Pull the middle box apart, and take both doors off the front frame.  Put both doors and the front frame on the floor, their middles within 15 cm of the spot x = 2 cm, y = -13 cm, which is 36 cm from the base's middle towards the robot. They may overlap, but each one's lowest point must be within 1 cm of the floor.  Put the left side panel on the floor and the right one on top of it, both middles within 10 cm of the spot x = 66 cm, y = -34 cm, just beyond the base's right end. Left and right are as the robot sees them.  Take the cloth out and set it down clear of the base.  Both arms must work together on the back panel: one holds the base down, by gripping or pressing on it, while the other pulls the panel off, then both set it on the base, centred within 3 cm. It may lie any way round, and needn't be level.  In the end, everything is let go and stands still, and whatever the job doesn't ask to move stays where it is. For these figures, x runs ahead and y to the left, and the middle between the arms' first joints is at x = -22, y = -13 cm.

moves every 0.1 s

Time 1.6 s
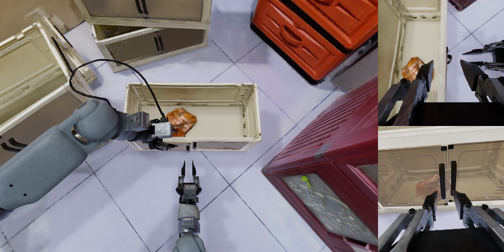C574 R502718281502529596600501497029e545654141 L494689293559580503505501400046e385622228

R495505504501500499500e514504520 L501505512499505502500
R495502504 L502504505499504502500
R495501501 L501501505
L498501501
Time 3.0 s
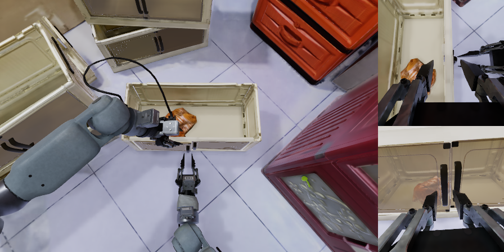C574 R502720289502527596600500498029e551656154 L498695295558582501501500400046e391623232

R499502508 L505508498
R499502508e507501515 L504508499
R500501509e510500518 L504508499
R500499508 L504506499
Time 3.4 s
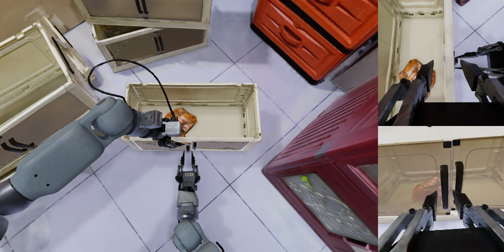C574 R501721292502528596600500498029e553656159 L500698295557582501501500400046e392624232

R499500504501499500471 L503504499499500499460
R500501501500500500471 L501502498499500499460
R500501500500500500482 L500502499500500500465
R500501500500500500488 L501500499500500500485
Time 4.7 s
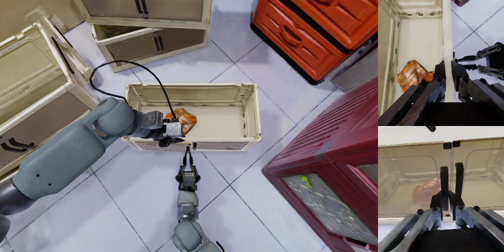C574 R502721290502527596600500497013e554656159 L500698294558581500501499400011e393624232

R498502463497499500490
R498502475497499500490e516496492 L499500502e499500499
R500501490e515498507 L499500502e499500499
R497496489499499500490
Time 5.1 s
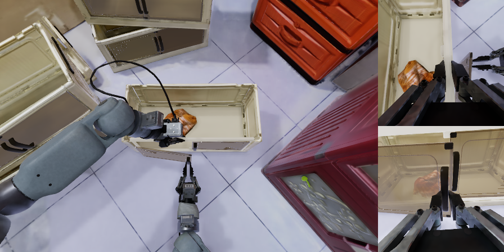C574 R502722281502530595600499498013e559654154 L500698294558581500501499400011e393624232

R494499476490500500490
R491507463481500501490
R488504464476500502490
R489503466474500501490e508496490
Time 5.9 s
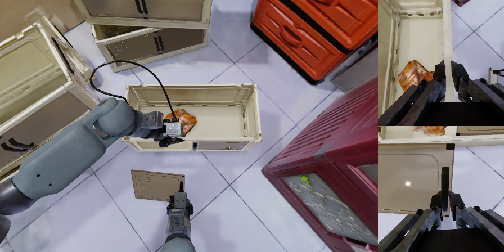C574 R494733252502586551600497500013e559653149 L500698295558581500501499400011e393624232

R490505469473501501490e481507513
R490506469473501501490e499507540
R492504474474500500490
R493506474474499499490
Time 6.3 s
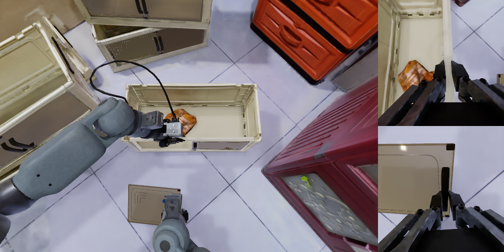C574 R490738235501599511600499499013e557655163 L500698295558581500501499400011e393624232

R494509474475499498490e503499556
R493510475475499499490e515490574
R497514483481499499490
R507518495488498496490
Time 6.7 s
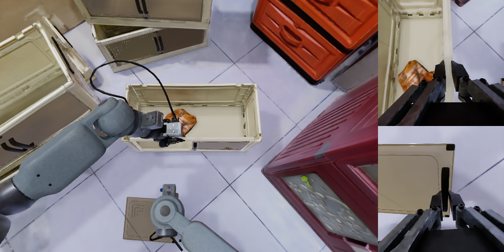C574 R487743225501598479600499500013e559653185 L500698295558582500501499400011e393624232

R502522493492500498490e498494525
R499523498496500500490e502493525
R506518503
R505512501
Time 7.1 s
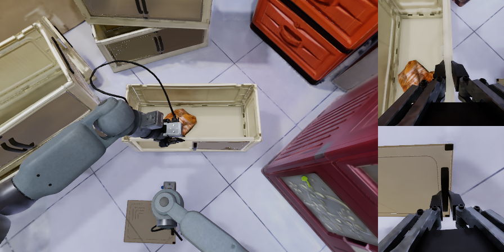C574 R487751223501596473600499500013e559652192 L500698295558582500501499400011e393624232

R502506500e503495512
Re504495512
R502500503500499499515
R501500501500500499515
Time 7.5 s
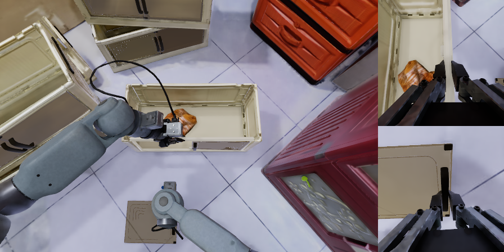C574 R487752223502596473600498500017e559651194 L500698295558582500501499400011e393624232

R500499500500500500513
R500499500500500500505
hold
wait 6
R501478508507500500500
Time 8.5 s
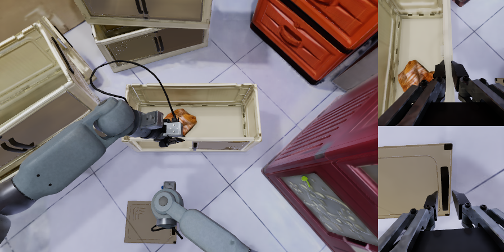C574 R488750224503597474600497500026e561650194 L500698295558582500501499400011e393624232

R502456517513500500500
R503460527521499502500e533488503
R506475534526499502500e534486503
R514485535528498500500
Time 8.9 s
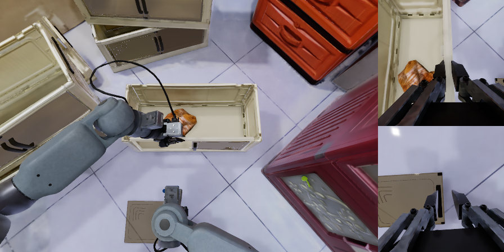C574 R491737238503600506600497498026e572646194 L500698295558582500501499400011e393624232

R511486533527498501500
R511487531527499501505
R512488530527499501505
R512489530527499500505
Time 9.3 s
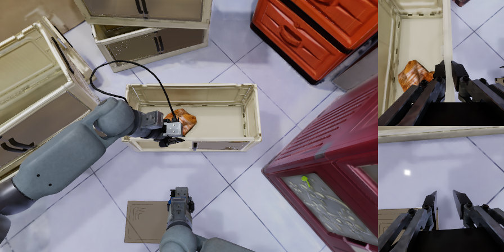C574 R496730255502588547600499498030e580644189 L500698295558582500501499400011e393624232

R514490531527499500500
R513491530526499500500e507501483
R516493531526500499500e503503483
R516494531526500500500
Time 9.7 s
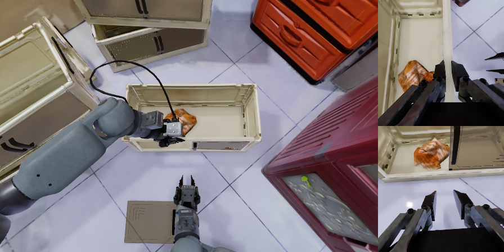C574 R502723270501562578600500498031e582644185 L500698295558582500501499400011e393624232

R517493533527500499500
R516495532525500499500
R514497531524500499500
R511502529515500498500
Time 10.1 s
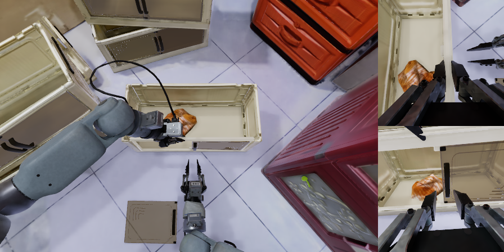C574 R507718283501531595600501498031e578646185 L500698295558582500501499400011e393624232

R506508525506500498500e485508499
R502505526503500499500e487506499
R503506524
R502507516
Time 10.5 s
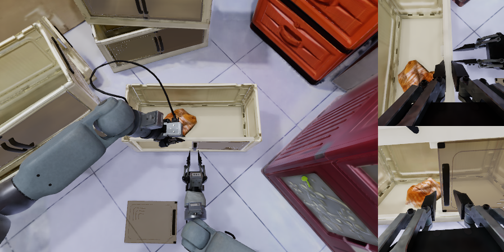C574 R508721292502528596600500498031e573648185 L500698295558582500501499400011e393624232

R501503512
R500501506
R500500502
R499500501500500500468e499501495
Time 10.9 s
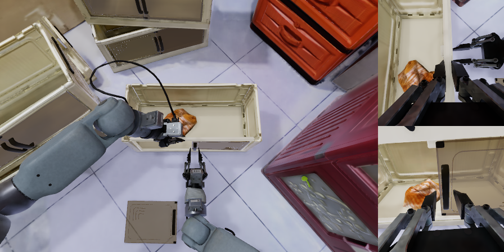C574 R508721295502527596600499498027e572649187 L500698295558582500501499400011e393624232

R499500500500499500468
R499501499500500501478
R498501498500499500488
R498501498500499500488
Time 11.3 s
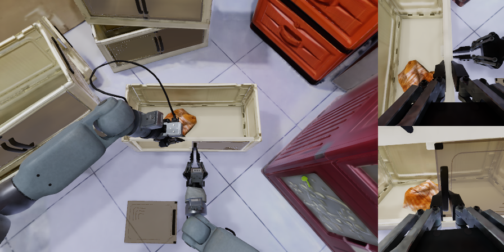C574 R508721295502527596600500498012e572649186 L500698295558582500501499400011e393624232

R498501498500500500488
R498501498
R498501498
R498501498
R498501498
R499501499
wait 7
R499501486
R499501472
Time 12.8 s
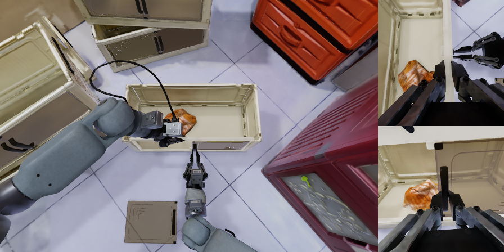C574 R509721292502527596600499498013e573649184 L500698295558582500501499400011e393624232

R498502463497499500490
R497503463495499501490
R496504464488500501490e515496476 L500500500500500500530
R497506465481500500490e518494478 L500500500500500500530
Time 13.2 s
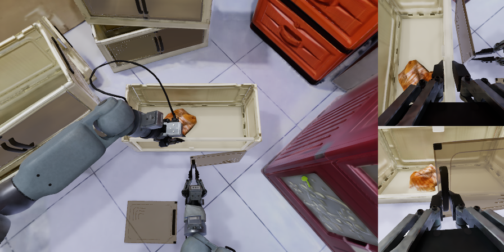C574 R507725276501540591600498499013e577648177 L500698295558582500501499400023e392624232

R495504466476501501490 L491484500500499500525
R494503468474501501490 L482468499500499500508
R492501469474501501490 L477466502501492499500
R493501469474501501490 L477475502501485499500
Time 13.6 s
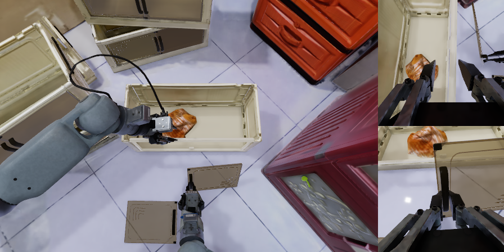C574 R504731260502573568600498499013e582646173 L492689297557582507511500401039e385620229

R493502470473501501490 L472490499499477500500
R495502472473501500490e493504499 L471496499499472500500e459463489
R494502473474500500490e487507501 L469499498499471500500
R494504471474501500490 L461502500499469503500e463446500
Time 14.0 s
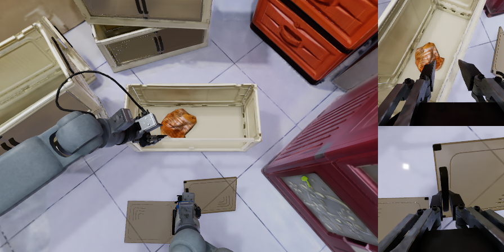C574 R501736243501595531600498500013e579647174 L481686301552581527548498412039e372612223

R496506471474501499490 L456504498498467503500e473467490
R496507474474501499490 L461502497498467502500e483489483
R498508475474501499490e488500532 L468500497499471501500
R499510475475501499490e491497538 L473499498499472500500
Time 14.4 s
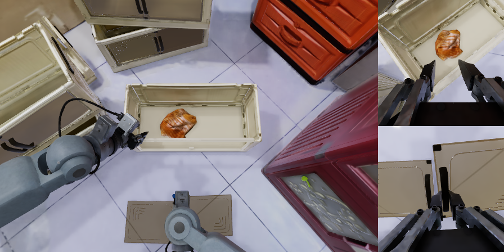C574 R497740227500600491600500500013e572650181 L463687303531583546583500445039e365606218

R504514486482500498490 L470499500499470500500
R503518491487500498490 L471499500500470499500e500504496
R504521496492500498490e495495524 L474499500499472499500e502503501
R504522503496500498490e499493526 L472500500499473500500
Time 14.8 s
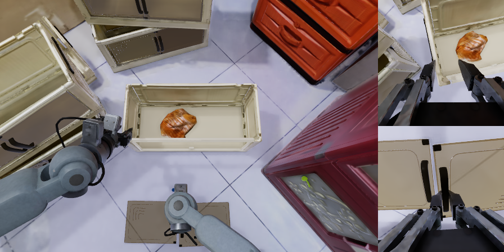C574 R496748222501596473600500501013e569649190 L448686305508583555599500486039e365608216

R508517507 L482498502500480500500
R506512504 L491501498499488500500
R503505503e504494512 L499500499500495499500
R503501503e505494512 L502501499
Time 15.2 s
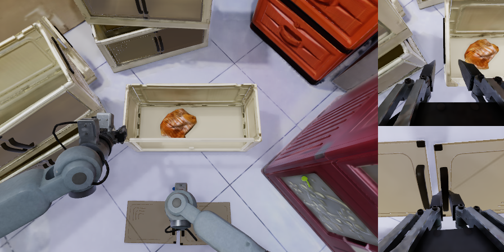C574 R496752222502596472600499501012e568648194 L444686306499583555600500502039e367611216

R505499506501500499515 L503502498
R505499505501500499515 L502501498
R503499504500500500513 L502501498
R503499504500500500505 L502501498
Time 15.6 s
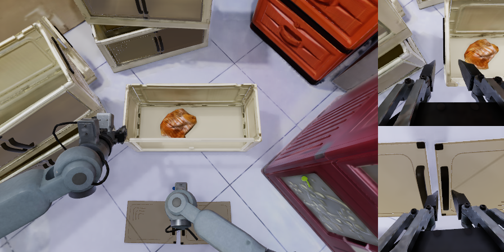C574 R496752222501596472600499501025e569647196 L444686306499583556600500502039e367611216

R504500504 L503501498
R504500504 L503501498
R505499504 L502501499
R505499504 L502501499
R504499504 L502501498
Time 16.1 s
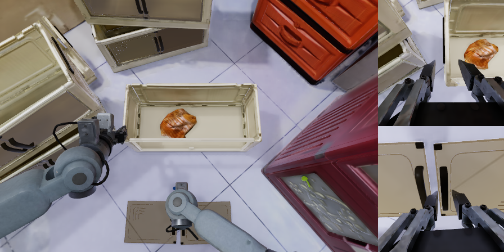C574 R497752222501596472600499501026e569647196 L444686306499583556600500502039e367611216

R503499504 L502501498
R503499504 L502501499
R503499504 L502500499
R503499504 L502500499
R503499503 L502500499
R502499502 L502500499
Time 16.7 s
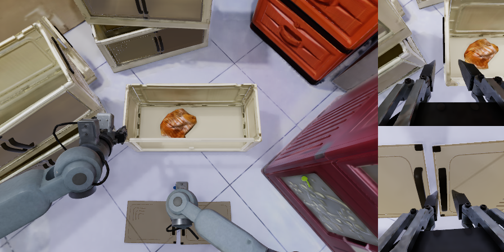C574 R497752223502596472600498501026e570646195 L444686306499583555600500502039e367611216

L502500499
L502500499
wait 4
R500477508505505504500 L501511504
R500455516510510509500 L502522508
R500457525514513514505 L498529510
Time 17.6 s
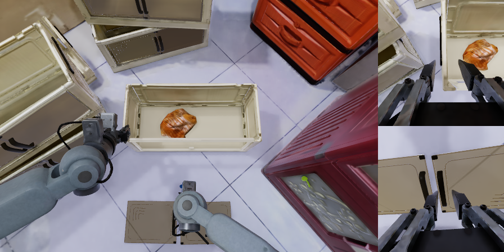C574 R498741229492598482599507491027e579643192 L445691308500583556600499501039e369613217

R496469528516515518505e548477479 L496528512
R501477528516516518507e544477475 L496520511
R504479528517516516500 L496514507
R501479527516517517506 L497508504499499501461
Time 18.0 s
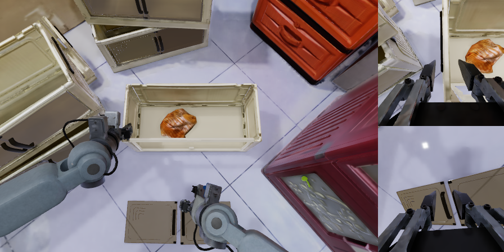C574 R498731243466593512590536474033e595635181 L445697311500583555600499502034e371615218

R501480526516516517500 L498504501499499501461
R503481528516516517506 L499501501500500500472
R503481527516517517505 L498500501500500500490
R505482527516517516507 L499500501500500500490
